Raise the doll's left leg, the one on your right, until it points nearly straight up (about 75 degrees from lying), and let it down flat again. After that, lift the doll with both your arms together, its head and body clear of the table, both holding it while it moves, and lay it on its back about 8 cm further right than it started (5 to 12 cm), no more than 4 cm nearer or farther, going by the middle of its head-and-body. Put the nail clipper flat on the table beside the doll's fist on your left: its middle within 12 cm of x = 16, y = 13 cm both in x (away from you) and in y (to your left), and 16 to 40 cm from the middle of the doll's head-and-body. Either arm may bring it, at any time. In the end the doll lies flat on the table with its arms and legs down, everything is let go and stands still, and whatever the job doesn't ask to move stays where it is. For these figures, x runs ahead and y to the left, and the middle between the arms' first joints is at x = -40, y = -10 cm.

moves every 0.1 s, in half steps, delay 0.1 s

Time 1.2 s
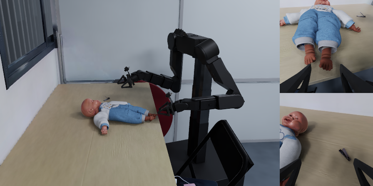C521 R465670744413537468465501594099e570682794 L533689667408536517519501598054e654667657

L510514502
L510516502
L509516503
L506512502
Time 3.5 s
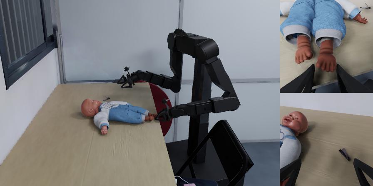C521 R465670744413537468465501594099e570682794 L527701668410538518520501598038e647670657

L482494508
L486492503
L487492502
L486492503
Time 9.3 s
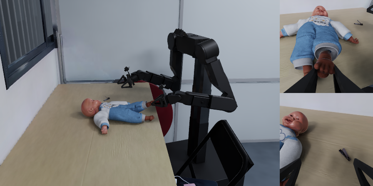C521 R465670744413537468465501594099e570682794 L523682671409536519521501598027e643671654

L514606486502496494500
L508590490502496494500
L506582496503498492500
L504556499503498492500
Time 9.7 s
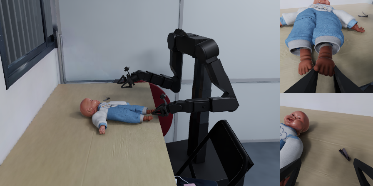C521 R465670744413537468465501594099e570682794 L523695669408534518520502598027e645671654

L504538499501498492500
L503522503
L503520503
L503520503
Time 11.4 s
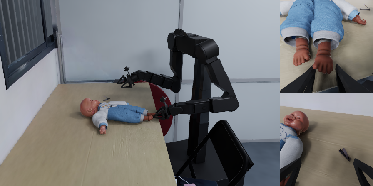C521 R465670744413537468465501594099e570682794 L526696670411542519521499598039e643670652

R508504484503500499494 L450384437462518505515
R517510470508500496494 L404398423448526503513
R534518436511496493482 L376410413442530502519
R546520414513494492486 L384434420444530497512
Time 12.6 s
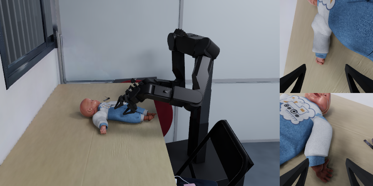C521 R482685712418552476462483591069e573684778 L465678635427569506567568531074e575644616

R513518481e470500519 L430544475484506490500
R507512488504494499500 L459536485498500495500
R495504502 L486522491
R495502502 L500514494
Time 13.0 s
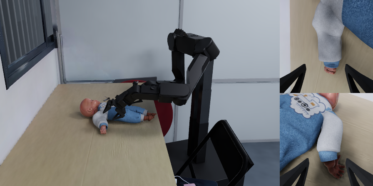C521 R484687709419553476462483591069e571684777 L454685632431572502570567524074e562637618

R495502502
R495502502 L499494502
R497502503 L499494502
L499494502
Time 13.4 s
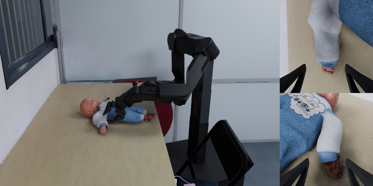C521 R484687709419553476462483591069e571684778 L454686632431572502570567524074e561637619

L498494499
L498494499
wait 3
R488514498 L489512500500498500500
R475528497500496500500 L480526501500496500500
R465538496e457496514 L473540505
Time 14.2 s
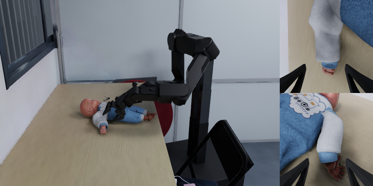C521 R482690708420553473460484590069e568683778 L453687632430571502569568526074e560637620

R459538502e452496515 L470542506
R462530493 L472538501
R472526483 L474534497
R478522486 L481528495
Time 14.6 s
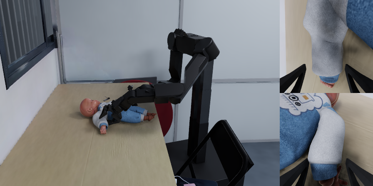C521 R474696708419553475460483590069e561683779 L447693633430571503569568526074e554637625

R481518489 L484524496
R491508490e478496503 L491516497
R498504495e480496508 L496508499
R500498494 L498504499
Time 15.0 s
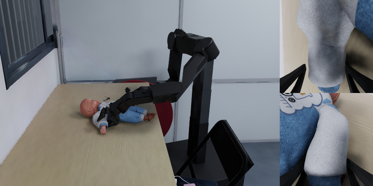C521 R471698707419553475461483590069e558682779 L445696633430572502570567527074e551636627

R502500494
R503500492500498500460 L497502501496498499460
R502500494500498500460 L496502501498498499460
R502500494500498500460 L496500505500500500460
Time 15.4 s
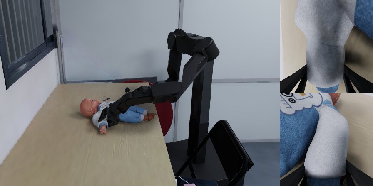C521 R471698707419553475461483590056e557682780 L445696632431572501570567527058e550636627

R502500494500498500460e492498505 L497500503500500500460
R502500494500498500460e492498505 L497498503498500499460
R501500496502498501460 L497498503500500500460
R503500497 L498498506
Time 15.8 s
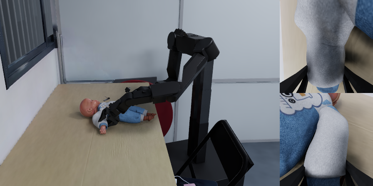C521 R471698707419553475461483590056e555682780 L445696632431572501570567527058e550636627

R503500497 L499500504
R504502495 L499500504
R503502497 L499498504
R503502497 L499500504
R503502497 L499498504
R503502497 L499498504
R503502497 L499500504
R503502497
R503466497 L499468504
R503430497 L499434504
R499400497 L495404502
R492382497493500508490 L484380503502504511490
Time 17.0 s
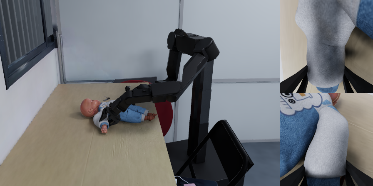C521 R474693707423559477459481589056e553681780 L448694632436577498574562526058e551635626

R484404498491500512490 L475396506503504514490
R484432498489500513490 L475424506503502514490
R489466500493502508490 L485460505505502510490
R495474502496502505490 L492472505505502508490
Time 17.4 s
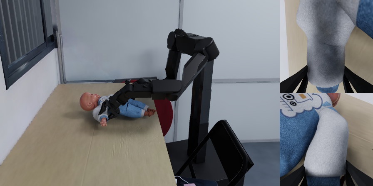C521 R472683707421556475459481589056e551681780 L446685632434575498572565525058e552633623

R495476502494502504490 L492472505504502508490
R493476502496502505490 L492472504504500508490
R493478502496502505490 L492474504504500506490
R495484502 L494484504
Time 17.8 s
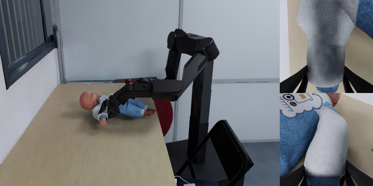C521 R472682707420555475460482590056e551681780 L446682632432573500571566526058e552633623

R496492501 L495490502
R496492501 L496492501
R496494501 L497492501
R496494499 L497494501
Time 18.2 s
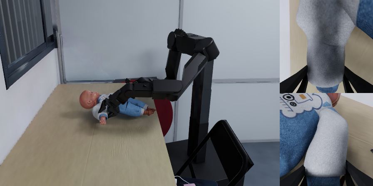C521 R472681707420554475460482590056e551681780 L445682632432573500570566526058e552633623

L497496501
hold
hold
hold
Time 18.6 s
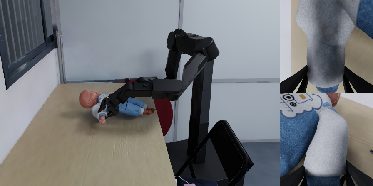C521 R471680707420554475460482590056e551681780 L445681632431573500570566526058e552632623

R497502508 L499502508
R497504514 L496502516
R492504535 L491500537
R486504557 L485500558
R484506575 L479498582
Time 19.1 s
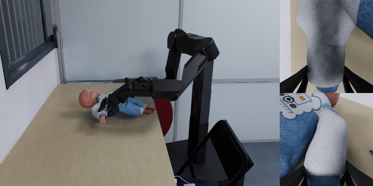C521 R469680711419553474460483590055e550680783 L444680635432573498570566526058e550633625

R485510582 L479502588
R489526572 L484520579
R491540565 L487534572
R499562544 L496558545
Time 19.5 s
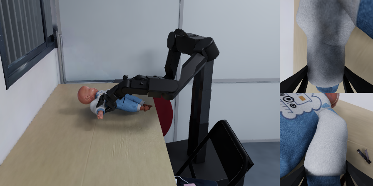C521 R465680723418551474461483591055e551679793 L439680648430571500568568527058e547635631

R505576527504498495490 L503574527
R511582517505498491490 L510580508498502493490
R514582516505498491490 L513578505496502492490
R514570516505498493490 L509562503496500494490
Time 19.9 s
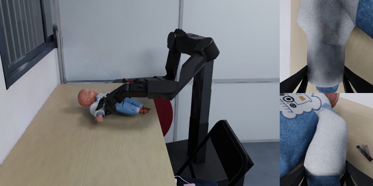C521 R465690726418550474461483591055e553679796 L439689651430571501569568526058e545638634

R513560517505500493490 L508552503
R512546513505500491490 L508536503
R512536513505500491490 L508528501
R510530512505500493490 L506520500
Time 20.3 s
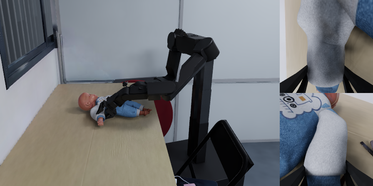C521 R465693727418551474461483590055e555680797 L439693652430571501569567526058e545639636

R510528512505500493490 L506518500
R510528512504500495490 L506518500
R510528512504500495490 L506518500
R510524508504500495490 L504516499
R506518506 L503510499
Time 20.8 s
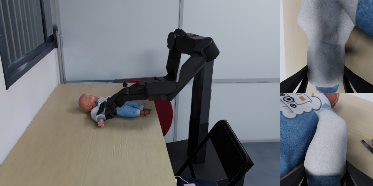C521 R466695727418552474461483590055e555680797 L440696652431573501570566526058e545639636

R503508503
R503508503
R503508503
R503508503
R503508503
R503508503
R504506501
R504506501
R504506501
R504506501
R504506501
R504506501
R504506501
R504506501
R504506501 L499500496
R504506501
R504506501
R504504501
R504504501501500498515 L499498497500500500518
R502504501501500498515 L499498497500500500518
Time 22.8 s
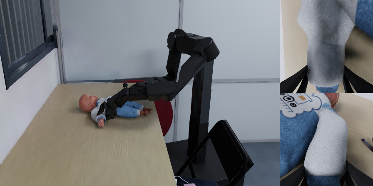C521 R466696728418552474461483590056e556680798 L440696652431572501570566526058e544639636

R502504501501500498514 L499498497500500500517
R487482502496502505500 L508512501
R481474500495502507500 L514520503
R483476500496502505500 L510516502
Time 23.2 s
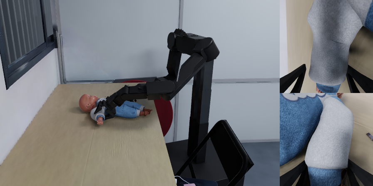C521 R468700728421555474458482589068e557680798 L438693652429571501569568525074e544638636

R488482498 L508512501
R503468503 L522496499
R516452508 L532476499
R530420511 L547444498
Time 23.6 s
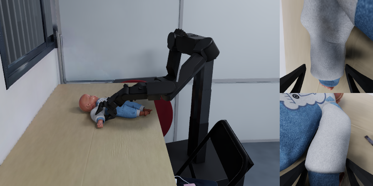C521 R468694727420555474459483590068e556679799 L442694654432573501571566525074e547640634

R543404517 L560422481
R515408529498490499500 L565418455499500508500
R481416540496480494500 L567424437499502508500
R421442571500474489500 L567442403
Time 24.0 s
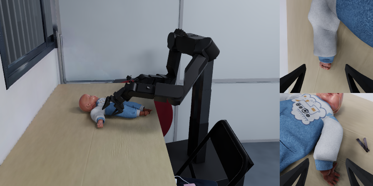C521 R473681731427560467451487586069e552675807 L454682648431573502571566526074e559642624

R385460584500468487500 L564452383
R373502603507470488489 L564460376
R382544615509474482489 L565462379
R409576610508480477481 L567462380
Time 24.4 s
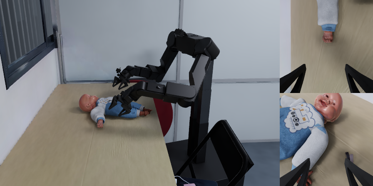C521 R454677744446564446426495567057e535661823 L466675627430572502570567525074e573636611

R419586607507486481488 L567464380
R445566576505492487490 L565462379
R464552557507498488500 L565462379
R490530522503498492500 L560462381
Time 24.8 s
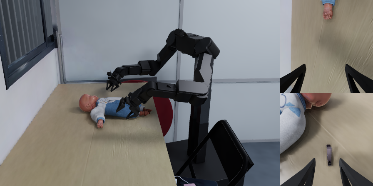C521 R443688759456570444420499561042e528652830 L479670607430572504570567526074e586628602

R495514509 L557464384496494501500
R499508504 L541472411496494499500
R499506502 L530484434496494499500
R499506502 L514494467
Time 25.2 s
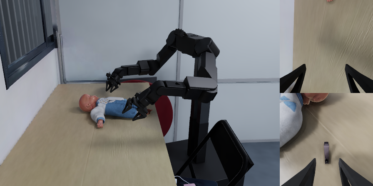C521 R442689760457570444421500561042e527651830 L486664592430571503569567526074e593621598

R500506500 L511500483
R500504500 L508500484
L507500486
L508500484
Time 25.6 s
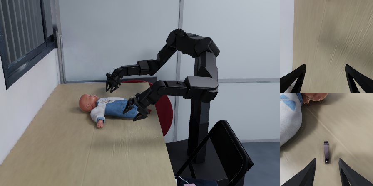C521 R442689760457571444421500561042e527651830 L487665591430571503569567526074e594621597

L508500484
L507498486
L503496492
hold
hold
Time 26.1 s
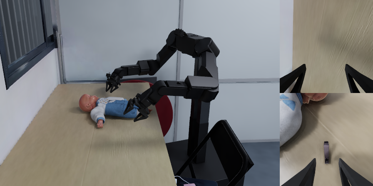C521 R442690760457571444421500561042e526651829 L488664589430572501569567526074e595620597

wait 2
R495514492500496500500
R490528481500492500500
R486542480501494498500
R490548475499494497500
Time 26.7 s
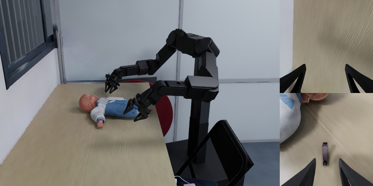C521 R439692759458570443419498558042e524650828 L488664589430572501569567526074e595620597

R499548474
R500540481
R501530485
R500524483
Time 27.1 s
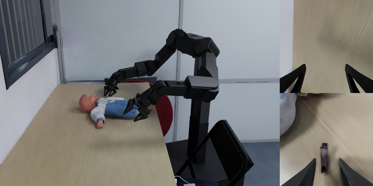C521 R438699758459571442418499557042e522651825 L488664589430572501569567526074e595620597

R502516482
R504510484
R505506485
R504506484
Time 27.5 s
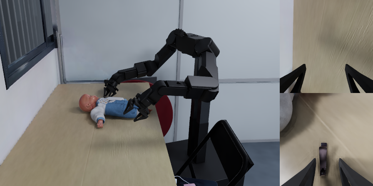C521 R438701757460571442418500557042e522651824 L488664589430572501569567526074e595620597

R504504484498498499494
R505504485498498499494
R504502489500498500488
R502502494500500500488
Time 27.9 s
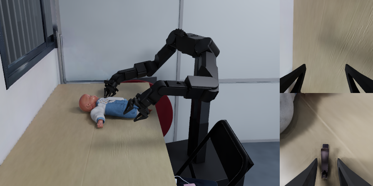C521 R438702756460571442417500556033e521652823 L488664589430572501569567526074e595620597

R501500496500500500488
R502500494500500500488
R501498498500500500488
R500500500500500500490
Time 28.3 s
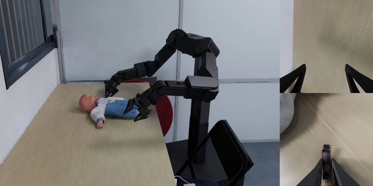C521 R438702755460571442417500556012e521652823 L488664589430572501569567526074e595620597

R500500500500500500492
R502500501500500500493
R500500500500500500494
R500500500500500500495
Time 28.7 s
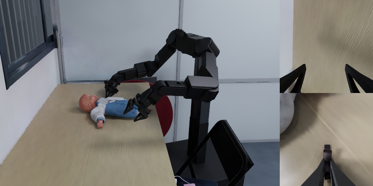C521 R438702755460571442417500556010e521652823 L488664589430572501569567526074e595620597

R500498500500500500504
R500486500
R500472500
R500448500
R496430505
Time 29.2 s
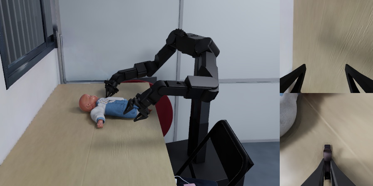C521 R440699754462572442417501556010e522652823 L488664589430572501569567526074e595620597

R494444506
R490470516
R491490518
R494492517
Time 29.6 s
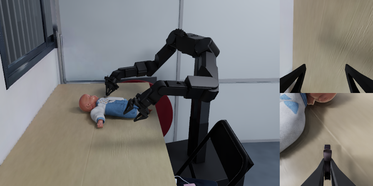C521 R440693752462571441416501555010e522651824 L488664589430572501569567526074e595620597

R494492517
R494492517
R493492514
R497496508
hold
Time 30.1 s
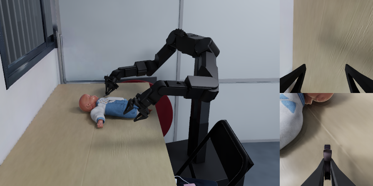C521 R439692754461571442417500556010e522651825 L488664589430572501569567526074e595620597

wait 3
R501478496
R503456492503500499500
R521438452510494495500
R538428414518490492500
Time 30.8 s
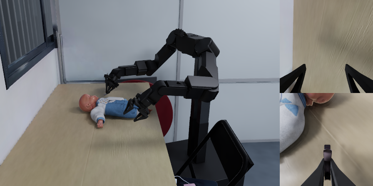C521 R441688755464577447418501557010e520650823 L488664589430572501569567526074e595620597

R551418372518486492500
R565422345516480491500
R572438341514478490500
R566444352512480491500
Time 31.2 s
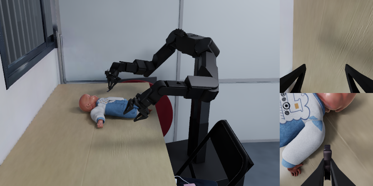C521 R450674734474587458415500552010e513650813 L488664589430572501569567526074e595620597

R566458354506480494500e446486413
R569470350501478498500e450480416
R572486358500474500500
R574494354494474500500
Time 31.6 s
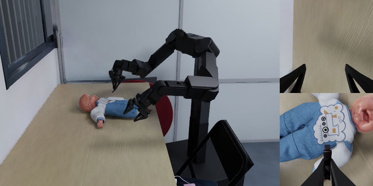C521 R461667709482589458409501542010e505649797 L488664589430572501569567526074e595620597

R576506353489474502500e481500412
R570512359486474503500e482494419
R566520371490474505500
R569524363485476501500
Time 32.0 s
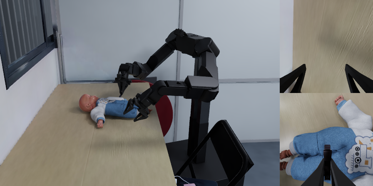C521 R474668684487583446404502526010e503649782 L488664589430572501569567526074e595620597

R574526361484476503500
R570528366486476503500
R568532371486476503500
R563534374488478504500
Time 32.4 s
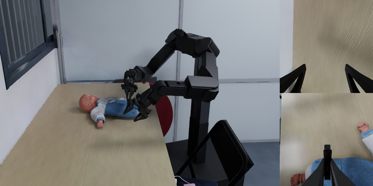C521 R487671658495574433400502509010e505651766 L488664589430572501569567526074e595620597

R555550390493484502500
R550566403496488501500
R539588427502494501500
R532600446506498500500
